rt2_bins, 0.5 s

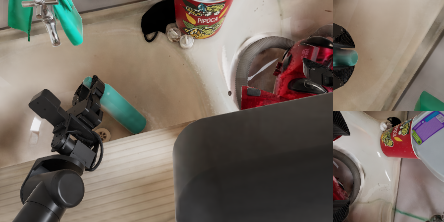R 372 -333 140, 79 22 -57, 26 -96 -1, 105. L 529 173 -57, 89 -22 -41, 3 -85 52, 31. Camera 55 86 751, 39 -10 -91, -25 -97 0

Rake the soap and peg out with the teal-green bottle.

0 128 128 128 128 128 128 0 134 116 152 133 89 73 255
